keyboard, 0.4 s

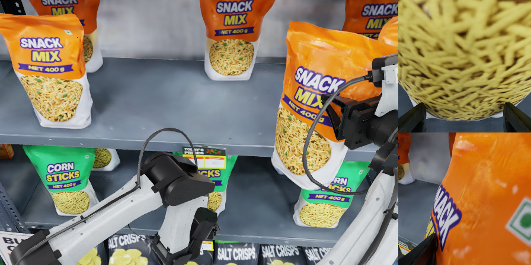R 234 344 470, -39 10 91, 92 0 39, 50. L 3 878 619, 15 43 89, 99 -4 -14, 67. Camera 551, 0 67 74, 100 0 0

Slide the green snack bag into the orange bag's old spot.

R> x35 L> a4 r1 w17 q2 x1
